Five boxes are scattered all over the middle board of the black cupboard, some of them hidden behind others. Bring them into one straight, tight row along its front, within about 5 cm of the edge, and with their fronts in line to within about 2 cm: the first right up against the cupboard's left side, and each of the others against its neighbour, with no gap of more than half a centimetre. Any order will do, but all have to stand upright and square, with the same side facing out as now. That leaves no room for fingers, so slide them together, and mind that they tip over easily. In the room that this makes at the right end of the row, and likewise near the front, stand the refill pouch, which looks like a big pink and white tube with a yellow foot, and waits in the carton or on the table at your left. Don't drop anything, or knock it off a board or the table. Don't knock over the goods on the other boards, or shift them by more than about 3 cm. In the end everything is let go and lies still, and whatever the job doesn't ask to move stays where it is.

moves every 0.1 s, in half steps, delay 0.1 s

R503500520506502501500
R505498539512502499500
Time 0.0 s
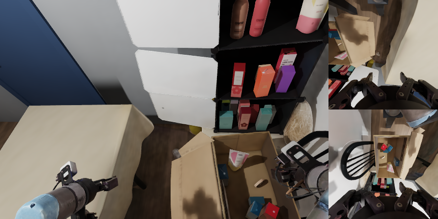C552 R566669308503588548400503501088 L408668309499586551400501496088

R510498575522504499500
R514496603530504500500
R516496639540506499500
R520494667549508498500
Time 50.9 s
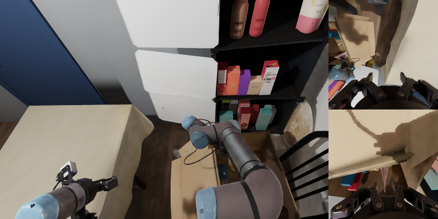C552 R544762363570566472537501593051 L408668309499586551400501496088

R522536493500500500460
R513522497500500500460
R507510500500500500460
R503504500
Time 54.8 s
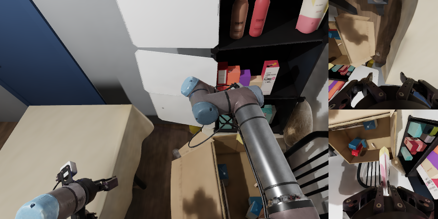C552 R555685368574567491512501599013 L408668309499586551400501496088

R606480562500416497490
R608480561500414497490
R608480561500414497490
R609480563500414497490
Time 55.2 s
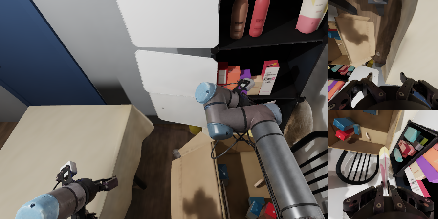C552 R569683377572567520473500596013 L408668309499586551400501496088

R607478564502414496490
R607478564502412496490
R606478565502412496490
R606478565502412496490
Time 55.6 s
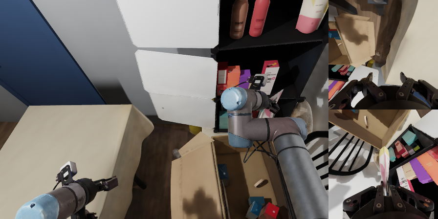C552 R581681384560567544441500580013 L408668309499586551400501496088

R606478565503412498490
R604480563503412498490
R603480562503414498490
R595480558503420498490
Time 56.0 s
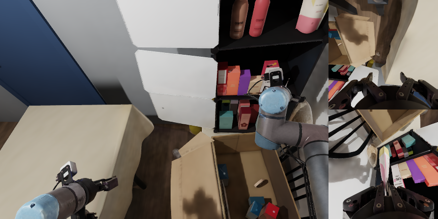C552 R594679392540567563416500554013 L408668309499586551400501496088

R589482553503426498490
R575486545502438499490
R564490537502448499490
R548492526500462500490
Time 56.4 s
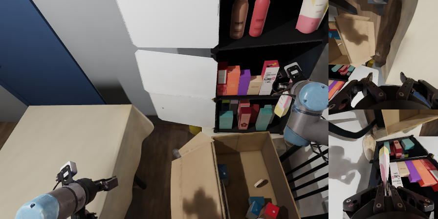C552 R604677398520566572404500526013 L408668309499586551400501496088

R536496520500472500490
R523498513500482500490
R515500509500490500490
R509502505
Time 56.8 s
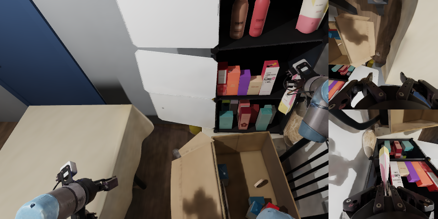C552 R607676401512566574401500515013 L408668309499586551400501496088

R507502502
R504502502
R504502502
R504502502
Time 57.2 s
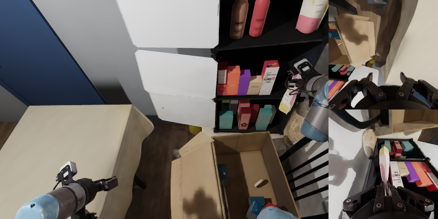C552 R608676401511566574401500515013 L408668309499586551400501496088

hold
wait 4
R503500520
R505502542
R508502570503500500490
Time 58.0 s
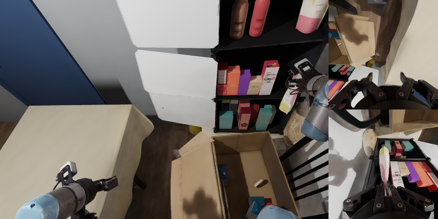C552 R609677402511566574401500515013 L408668309499586551400501496088

R510504591
R512504607504500499490
R513504616
R513506619504500499490
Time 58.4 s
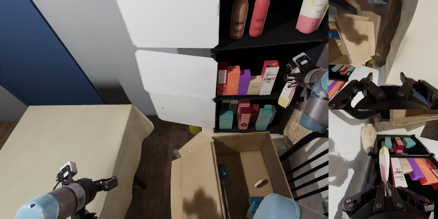C552 R610677413511565575401500515013 L408668309499586551400501496088

R512506617
R510510601
R509512584503500500490
R504518558
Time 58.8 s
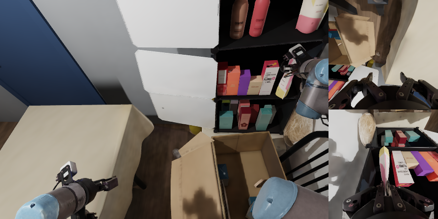C552 R612678426511564576401500515013 L408668309499586551400501496088

R502522536
R500518520
R499512511
R496506505
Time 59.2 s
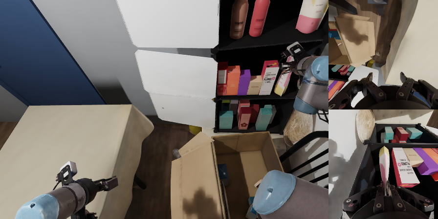C552 R613680430511564576401500515013 L408668309499586551400501496088

R497502502
hold
hold
hold
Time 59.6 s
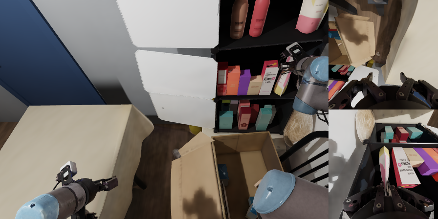C552 R612680431511563577401500515013 L408668309499586551400501496088

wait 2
R500500500500500500526
R500498500500500500526
R500498500500500500526
R500498497500500500526
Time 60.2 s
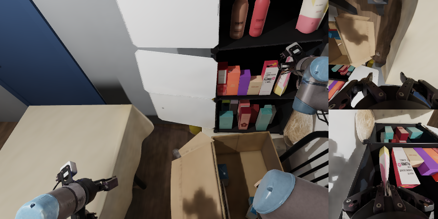C552 R612681431511563576401500515022 L408668309499586551400501496088

R500498497500500500517
hold
R497498480
R495500461
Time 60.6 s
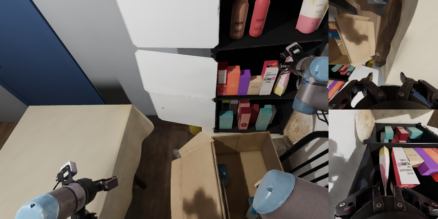C552 R612680431511563577401500515039 L408668309499586551400501496088

R491500439
R490498422
R487500411
R485500405503500498500
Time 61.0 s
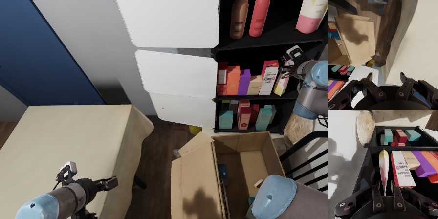C552 R611680423511564576401500515039 L408668309499586551400501496088

R470500409510500497500
R456500413520500497500
R430498415534500494522
R409498414545500493522
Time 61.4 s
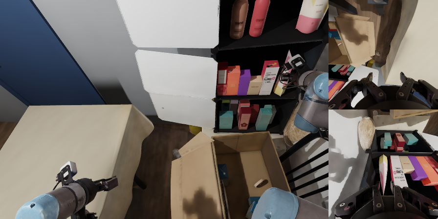C552 R607680413512559580401500515039 L408668309499586551400501496088

R396498414551500494538
R386498414554500491538
R396498424548498493533
R409498434542498493524
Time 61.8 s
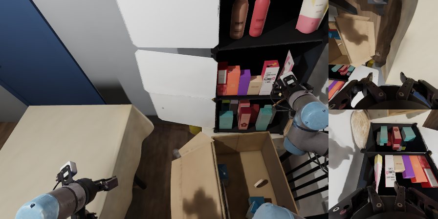C552 R595680403514541590401500515072 L408668309499586551400501496088

R430498448532498496516
R448498462525500496512
R466498476516500498505
R481498485510500500500
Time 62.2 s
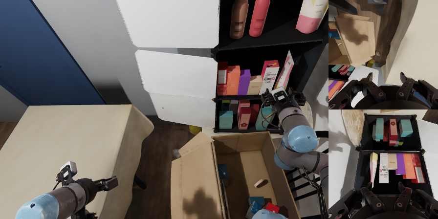C552 R587680397514528595401500515087 L408668309499586551400501496088

R490498493
R495498496
hold
hold
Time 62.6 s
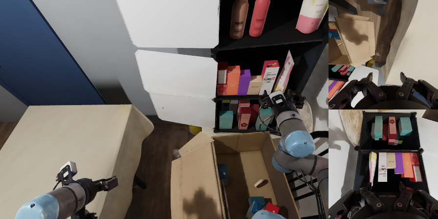C552 R586680396514526595401500515088 L408668309499586551400501496088

hold
hold
hold
hold
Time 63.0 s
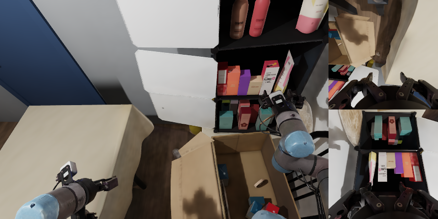C552 R585680396514526596401500515088 L408668309499586551400501496088

hold
hold
hold
hold
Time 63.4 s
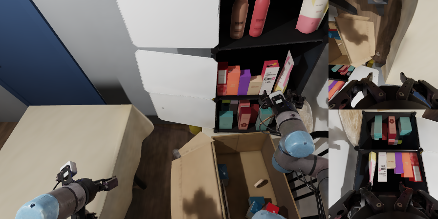C552 R585680396514526596401500515088 L408668309499586551400501496088

hold
hold
hold
hold
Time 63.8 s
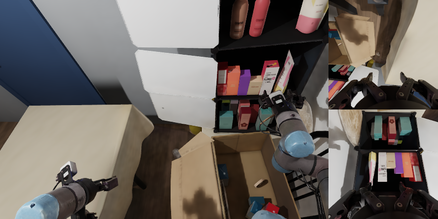C552 R585680396514526595401500515088 L408668309499586551400501496088

done
